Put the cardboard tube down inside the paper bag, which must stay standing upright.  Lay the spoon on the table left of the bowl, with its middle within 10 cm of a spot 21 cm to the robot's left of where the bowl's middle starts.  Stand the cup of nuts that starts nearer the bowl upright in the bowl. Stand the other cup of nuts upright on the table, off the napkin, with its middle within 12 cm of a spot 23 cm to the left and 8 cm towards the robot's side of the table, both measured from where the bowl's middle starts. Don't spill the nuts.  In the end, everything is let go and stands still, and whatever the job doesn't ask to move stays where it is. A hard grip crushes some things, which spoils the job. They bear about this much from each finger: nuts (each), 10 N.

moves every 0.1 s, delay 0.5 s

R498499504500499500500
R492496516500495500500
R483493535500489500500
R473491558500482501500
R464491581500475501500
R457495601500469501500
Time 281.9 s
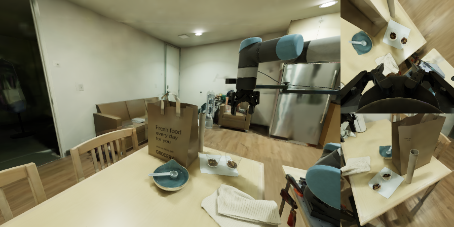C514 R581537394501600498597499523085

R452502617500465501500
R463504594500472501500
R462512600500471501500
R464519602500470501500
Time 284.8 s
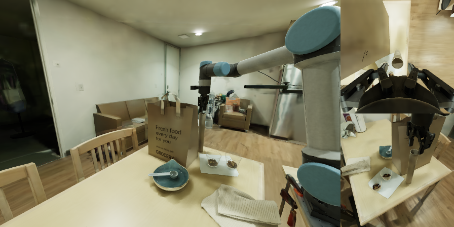C514 R554548465500600500557500583062

R500503499
R500502499500500500460
R500501499500500500460
R500501499500500500460
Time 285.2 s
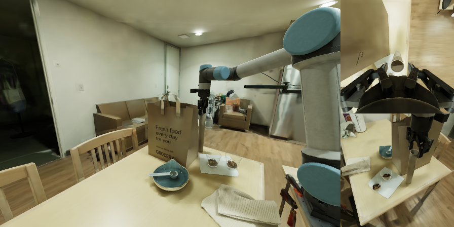C514 R554553465500600500557500583062

hold
R500499499500500500460
R499499500500500500461
R500482500500500500461
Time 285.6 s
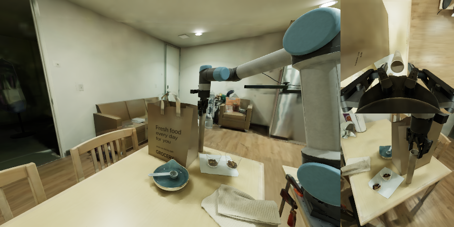C514 R554554465500600500557500583062

R500466500500499500461
R499443500501492501490
R499425500503485502490
R499412500504478502490
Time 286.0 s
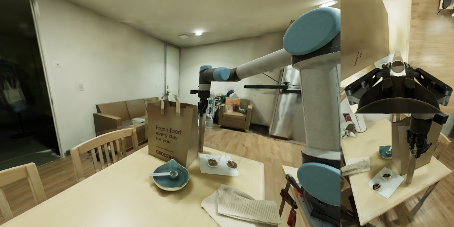C514 R554554465500600500557500582039

R500428500503481502490
R500424499504479502490
R500421499504478503490
R500413500504475503490
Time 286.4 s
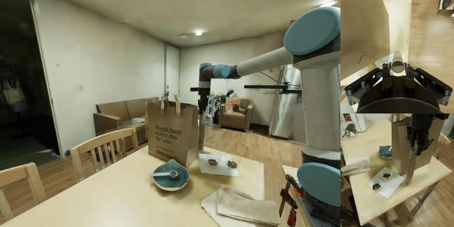C514 R554549465500600500555500583039

R500429500504480503490
R501425500504478503490
R501422499504477503490
R500414498504475503490
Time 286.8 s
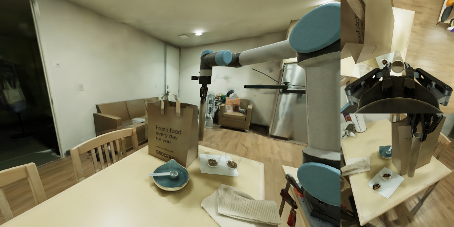C514 R554531465498600502540499591039

R500407497505473503490
R500427497504479502490
R496428492504478503490
R493428486504477503490
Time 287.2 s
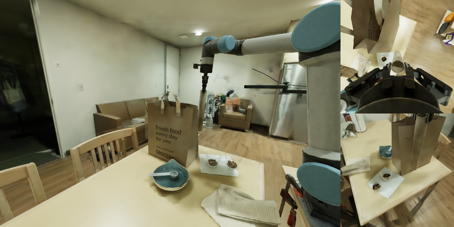C514 R554514465496600504523497597039

R486428478507475504490
R481427470509473505490
R475433461512472506490
R471438454513472506490
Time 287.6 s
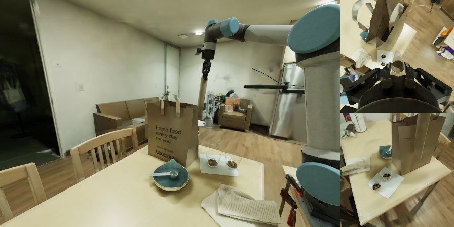C514 R553494465492600506503494600039

R468442448514472507490
R466445444515472507490
R465446442515472507490
R464447441516471508490
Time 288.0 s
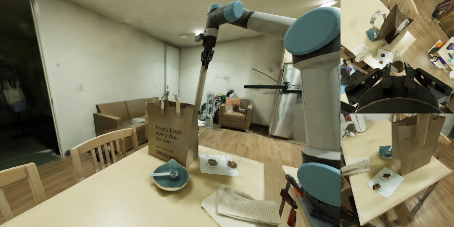C514 R551477461488599509483489598039

R464447440516471508490
R464447440516471508490
R473459453512478506490
R482470467509485504490
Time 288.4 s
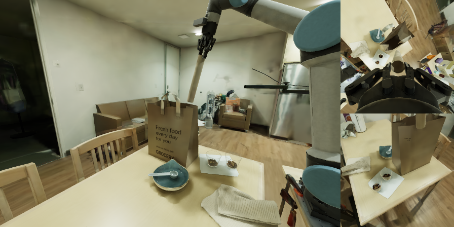C514 R543464450480597516462478590039

R490481480505491503490
R496488488503496502490
R499491493502498501490
R500493495
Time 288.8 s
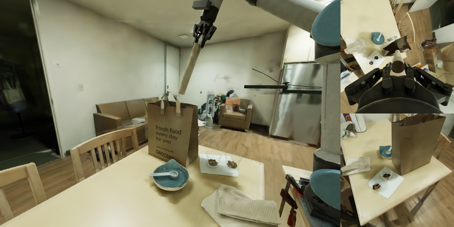C514 R534453436470593521445465575039

R501494497
R501496498
R501498499
hold
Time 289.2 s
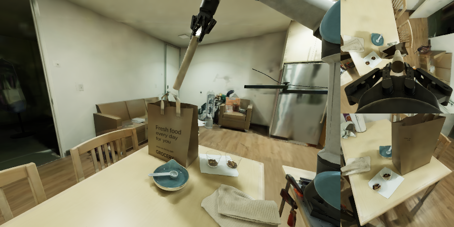C514 R530449431466591523439460568039

hold
hold
R500502501
hold
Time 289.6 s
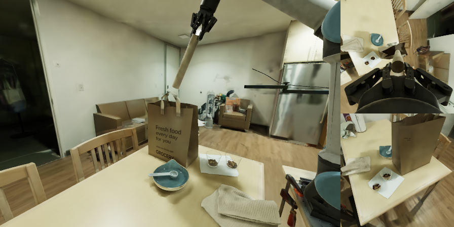C514 R530447430465591524438459567039

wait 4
R488520512498500498490
R460571538493500493490
R426645565488500485490
R431636559489500486490
R445611545491500488490
R435658545489500484490
R450625532491500487490
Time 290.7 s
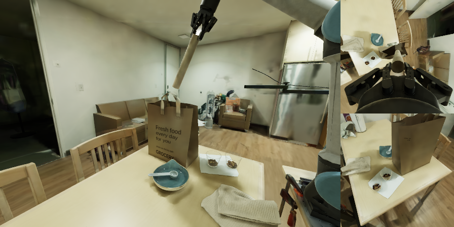C514 R530448430466591524438459567039

R461601524493500490490
R453650523490499485490
R464620516493499488490
R471597512494499490490
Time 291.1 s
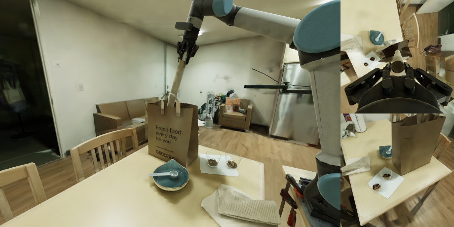C514 R515477444476596515435472570039

R470626508493499488490
R474622504493499488490
R479602502495499490490
R486572500496500493490
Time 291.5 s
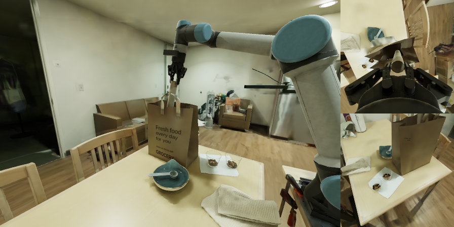C514 R504507451486599508433484572039

R492542499498500496490
R495522499
R497512499
R498507499
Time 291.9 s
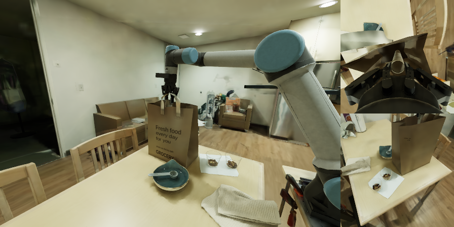C514 R497534454495600502431495572039

R498504499
R499502499
hold
hold
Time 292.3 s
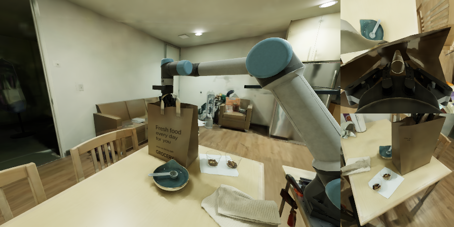C514 R494547454500600500431500572039

hold
hold
R501498500
hold
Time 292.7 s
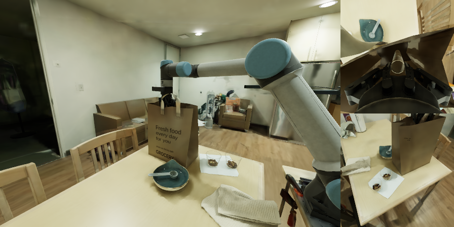C514 R494549454500600500431500572039

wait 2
R500498501
R500498501
R500498501
R500498501
R500498501
hold
R500505500
R500511500
R500513500
R500513500
R500510500
R500507500
R500505500500500500514
R500504499500500500512
R500503499500500500512
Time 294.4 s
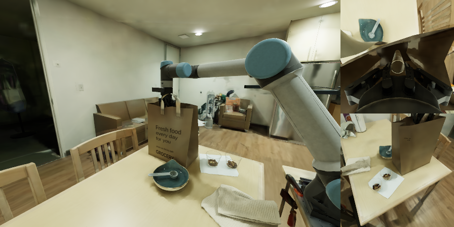C514 R494550454500600500431500572039

R500502499500500500512
R502486499500500500512
R503471498
R504449497
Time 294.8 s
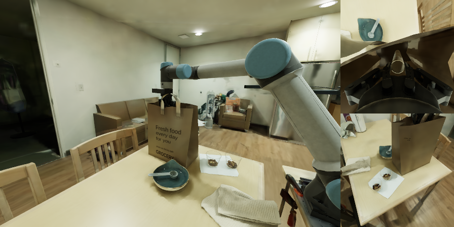C514 R494552454500600500431500572039

R506431496
R507418496
R508410495
R506428496
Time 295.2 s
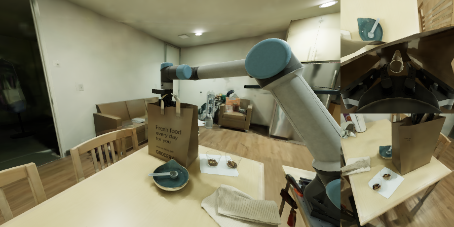C514 R494552454500600500431500572052

R506429486499503502500
R505432477498506503500
R502435460496512506500
R501436445495517509500
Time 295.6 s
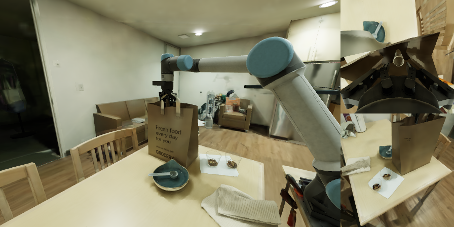C514 R495538453500600500431500572052

R499439434494521511500
R499453445496518509500
R498456441495519510500
R498456438495520511500
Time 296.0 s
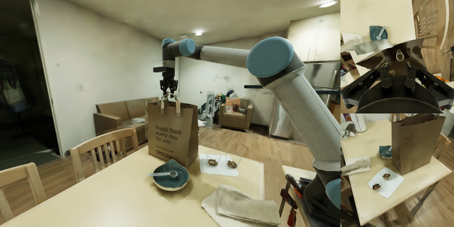C514 R497521450499600499432500574052

R497453432494523512500
R497449426493525513500
R498460441495519510500
R498459439495520510500
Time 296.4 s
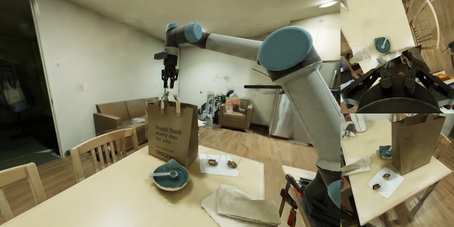C514 R496507437491600496444498583052

R498458438495520511500
R498454433494522512500
R498463446495518510500
R499474461496512507500
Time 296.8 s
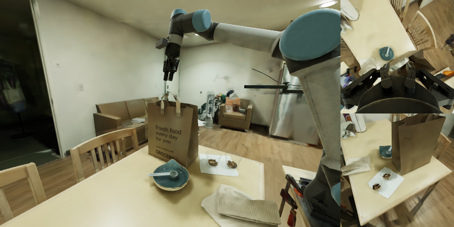C514 R496498424482598495458497591052

R500484477498507504500
R500492488499503502500
R500495493
R500497496
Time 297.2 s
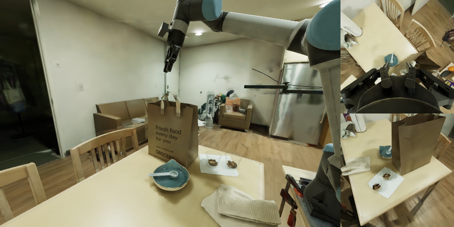C514 R495487408471596495477498597052

R500498497
hold
hold
hold
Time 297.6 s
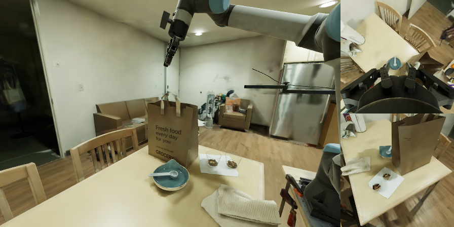C514 R495482401466594495485500599052

hold
hold
R498504502
R493515506
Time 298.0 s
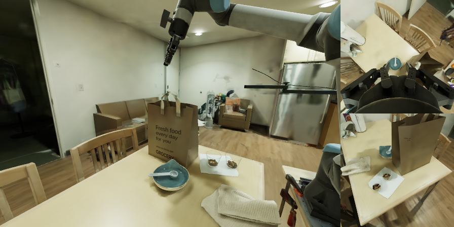C514 R495481400466594495485500599052

R485533511
R475556516
R468580520
R463604521
R462625520
R471603515
R475616511
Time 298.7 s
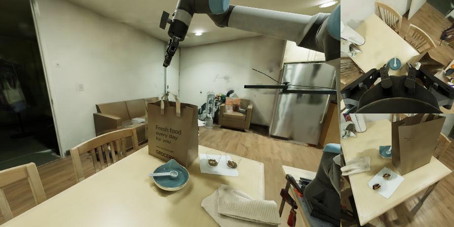C514 R494484401466594495485500599052

R481627507
R487604504
R493619499
R500628493
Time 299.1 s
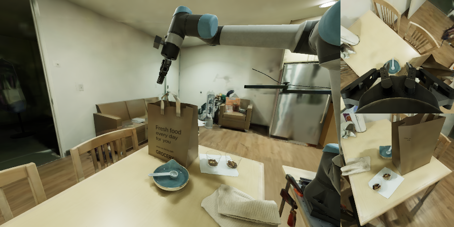C514 R485505406466594495485500599052

R503604492
R510614487
R518618481
R526623475
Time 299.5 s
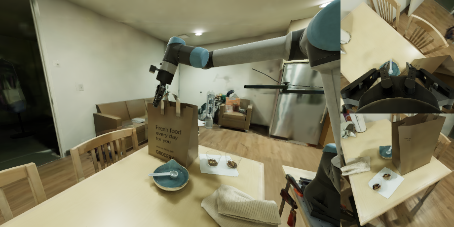C514 R480531408466594495484500599052

R523598478
R528593475
R531585474
R533579473
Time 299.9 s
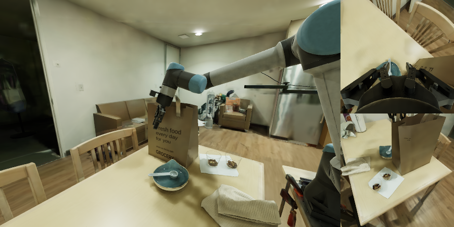C514 R480558406466594495484500599052

R532569474
R526553479
R518535485
R511522491
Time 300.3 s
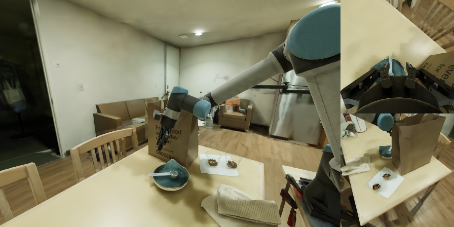C514 R486583401466594495484500599052

R507513495
R504509497
R503506498
R502505499
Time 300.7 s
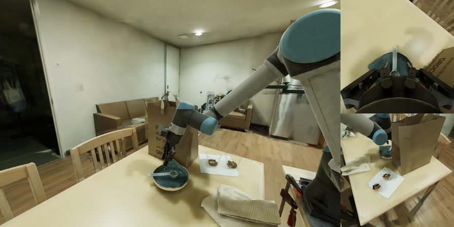C514 R493598395466594495484500599052

R502504499
R501503500
hold
hold
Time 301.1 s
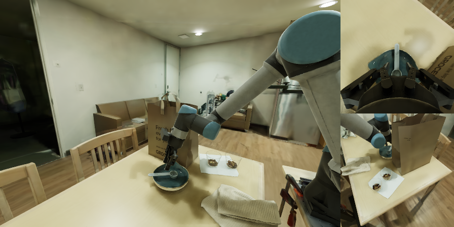C514 R494602394466594495484500599052

hold
hold
hold
R497504500500500500487
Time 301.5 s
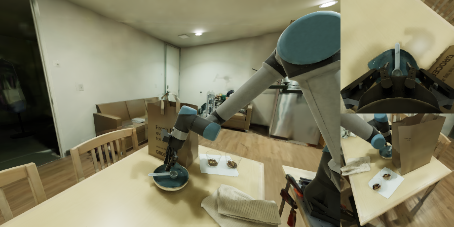C514 R495603393466594495485500599052

R494510499500501500487
R492515498500501500487
R490518498
R489520497500501500495
R488521497
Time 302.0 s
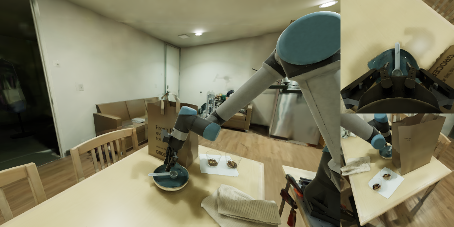C514 R495603393466594495485500599052

R488521497
R489517498
R492512499
R495507499
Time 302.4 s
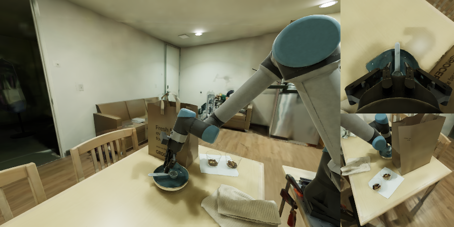C514 R494606393466594495485500599039

R497503500
R498501500
R498500500500500500462
R498499500500500500462
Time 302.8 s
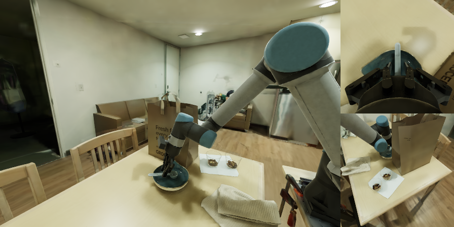C514 R491611392467594495486500599038

R498499500500500500462
hold
R500500500500500500473
R500500500500500500480
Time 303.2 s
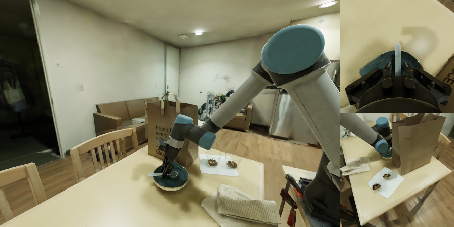C514 R490613392467594495486500599038

R500484499500500500480
R499468497500500500480
R488454482500508497490
R477443468500515494490
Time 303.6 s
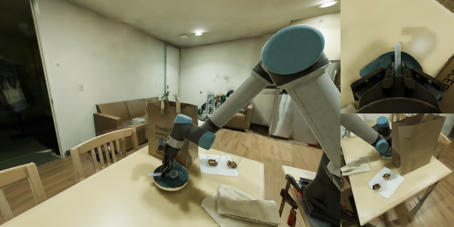C514 R490612392466594495486500599020

R467439454500522492490
R460438444500527490490
R468452455500522492490
R478466467500516495490
R487478481500509497490
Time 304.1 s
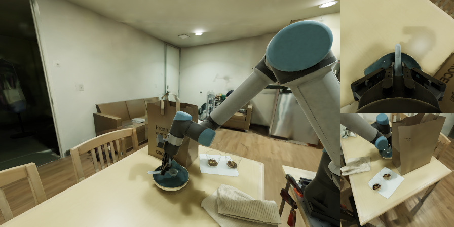C514 R489607391467594495488501599020

R494487490500504499490
R497492496
R498494499
R499495500
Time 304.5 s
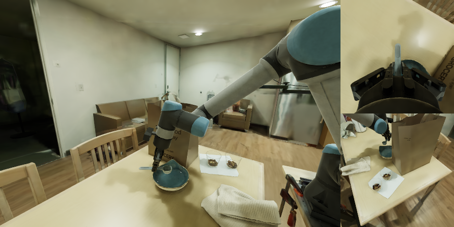C514 R481595380475597500507501600020

R500497501
hold
hold
hold
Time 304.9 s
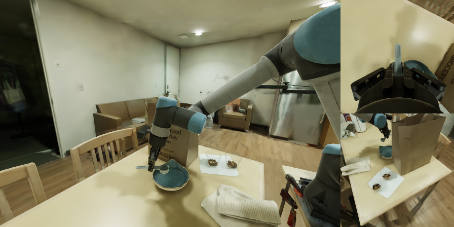C514 R479592376477597501512501599020

hold
hold
hold
hold
